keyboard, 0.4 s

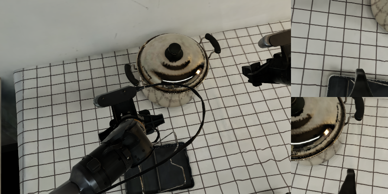R 282 575 380, -25 75 61, 94 4 33, 63. L -32 621 249, -3 86 51, 96 -12 26, 41. Camera 835, 0 89 46, 100 0 0

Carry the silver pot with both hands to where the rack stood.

R> a16 f16 w54 k6 q3 j2 x9 L> a7 w46 i2 q5 l4
